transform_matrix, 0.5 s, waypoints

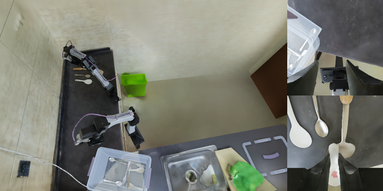R 147 -622 116, 3 -10 -99, -66 -75 6, 14. L 255 229 303, 47 -1 -88, -9 -100 -4, 48. Camera 81 564 1363, -23 -40 -89, -87 49 0
right matrix: 0.748 -0.663 0.030 0.147 -0.657 -0.747 -0.104 -0.622 0.091 0.058 -0.994 0.116; gripper: 0.014
left matrix: 0.879 -0.089 0.468 0.255 -0.098 -0.995 -0.005 0.229 0.466 -0.041 -0.884 0.303; gripper: 0.048

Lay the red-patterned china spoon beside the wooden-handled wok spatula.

right matrix: 0.760 -0.650 0.011 0.137 -0.647 -0.758 -0.080 -0.659 0.060 0.054 -0.997 0.098; gripper: 0.000
left matrix: 0.879 -0.089 0.468 0.255 -0.098 -0.995 -0.006 0.229 0.466 -0.041 -0.884 0.303
